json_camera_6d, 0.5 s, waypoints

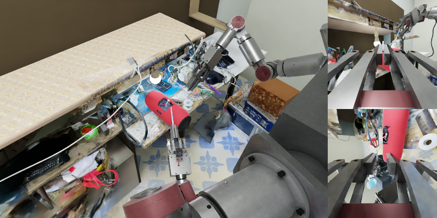R 123 -104 977, -59 80 10, 46 23 86, 25. L 43 86 927, -12 -88 45, 99 -7 13, 3. Camera 845, 0 -68 -73
{"right": {"position": [0.123, -0.104, 0.977], "rotation": [-0.664, -0.553, 0.504, 0.462, 0.227, 0.857], "gripper": 0.025}, "left": {"position": [0.043, 0.086, 0.927], "rotation": [0.089, -0.461, -0.883, 0.989, -0.065, 0.134], "gripper": 0.003}}

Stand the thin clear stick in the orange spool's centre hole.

{"right": {"position": [0.119, -0.098, 0.976], "rotation": [-0.661, -0.547, 0.514, 0.463, 0.242, 0.853], "gripper": 0.023}, "left": {"position": [0.098, 0.009, 0.942], "rotation": [0.093, -0.421, -0.902, 0.991, -0.052, 0.127], "gripper": 0.000}}
